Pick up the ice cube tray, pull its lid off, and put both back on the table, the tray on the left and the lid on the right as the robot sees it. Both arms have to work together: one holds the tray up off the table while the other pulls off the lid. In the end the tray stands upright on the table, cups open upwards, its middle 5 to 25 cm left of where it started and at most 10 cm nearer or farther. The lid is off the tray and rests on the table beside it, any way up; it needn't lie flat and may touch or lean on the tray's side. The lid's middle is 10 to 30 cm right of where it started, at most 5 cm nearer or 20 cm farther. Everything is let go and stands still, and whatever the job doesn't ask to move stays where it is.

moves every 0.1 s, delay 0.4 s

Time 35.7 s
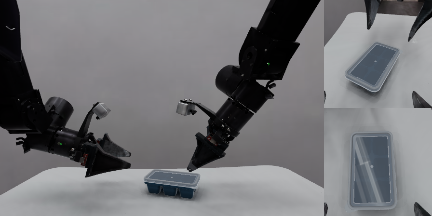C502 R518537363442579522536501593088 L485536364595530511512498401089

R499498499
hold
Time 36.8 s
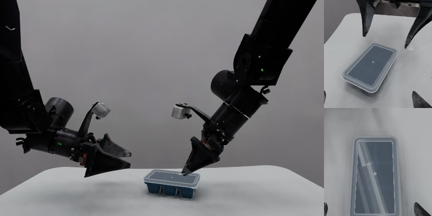C502 R514540363440578519533502594088 L485535363595529510511497401088

R497509504
R497508505
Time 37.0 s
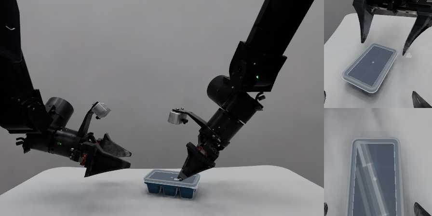C502 R513542364440577519533503594088 L485535363595529510511497401088

R497509504
R497509504
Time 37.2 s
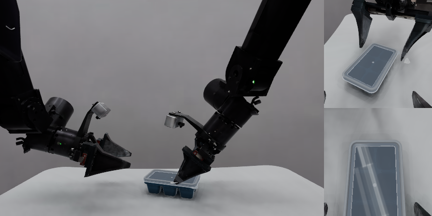C502 R511544364440577519533503594088 L485535363595529510511497401088

R498507503
R499505503
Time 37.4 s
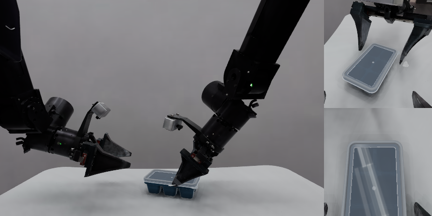C502 R510545365440577519533502594088 L485535363595529510511497401088

R501503502
R501503502
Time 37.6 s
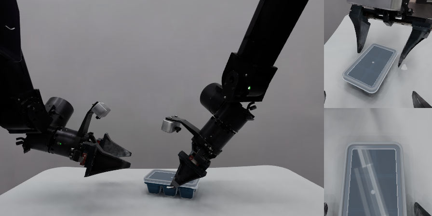C502 R509546365440577519533502594088 L485535363595529510511497401088

R502503502
R502503502
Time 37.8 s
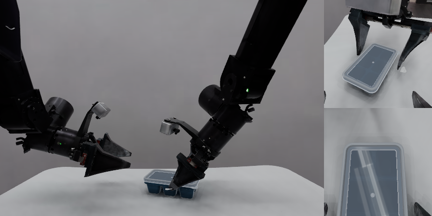C502 R509547365440577519533502594088 L485535363595529510511497401088

R501502501
hold
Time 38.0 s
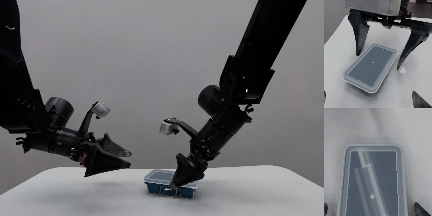C502 R509547365440577519533502594088 L485535363595529510511497401088

hold
hold
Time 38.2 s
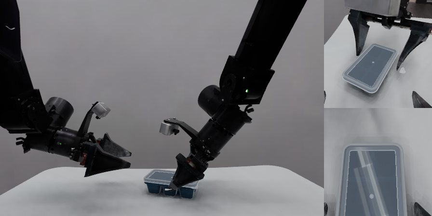C502 R509547366440578520534502594088 L485535363595529510511497401088

hold
R500501500500499500468
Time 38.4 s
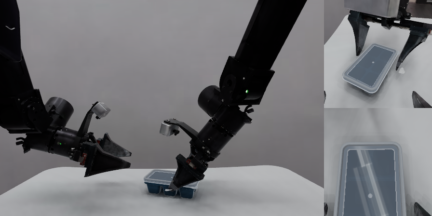C502 R509547366441578520534502594088 L485535363595529510511497401088

R500500500500499500468
R500500500500500500481
R500500499500500500489
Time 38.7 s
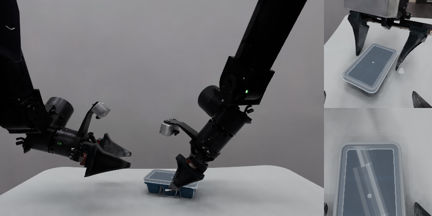C502 R509547366441578520534502594088 L485535363595529510511497401088

R500499500500500500489
R500499500500500500489
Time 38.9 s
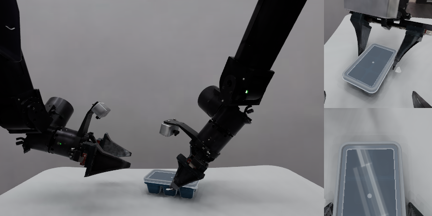C502 R509548366441578520534502594072 L485535363595529510511497401088

R500490499500495500490
R500480499500490500490
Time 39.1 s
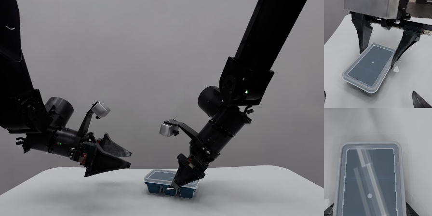C502 R509548366441578520534502594068 L485535363595529510511497401088

R499473499500484501490
R498470499501481502490
R499473496500480501490
R501475495499480501490
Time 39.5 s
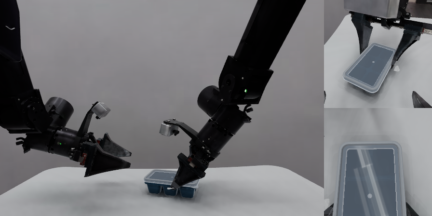C502 R509547366441579518532502595068 L485535363595529510511497401088

R500477494498480501490
R500478492498480501490
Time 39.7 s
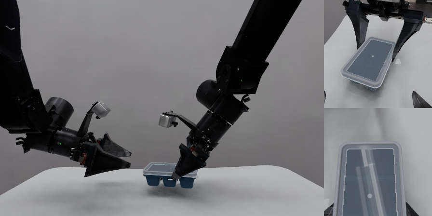C502 R508542366439578512522502598068 L485535363595529510511497401088

R499486492498487502490
R500494493498494502490
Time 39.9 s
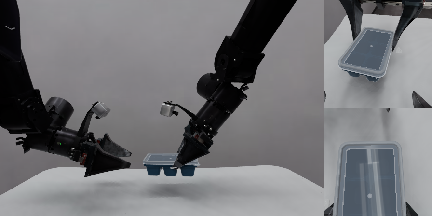C502 R509536367438578506511501599068 L485535363595529510511497401088

R500499495498498501490
R499499497
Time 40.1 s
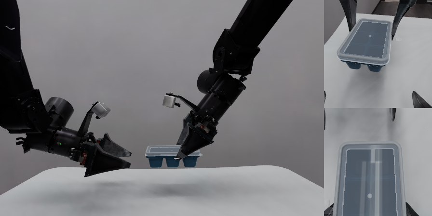C502 R509532367438578499499501600068 L485535363595529510511497401088

R498498498
R498498499
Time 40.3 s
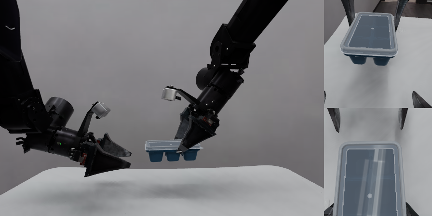C502 R509530366438578494492502600068 L485535363595529510511497401088

R498498499
R499499499
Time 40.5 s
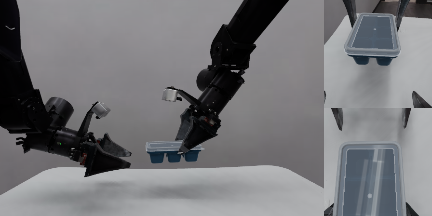C502 R509530366438578493491502600068 L485535363595529510511497401088

hold
hold
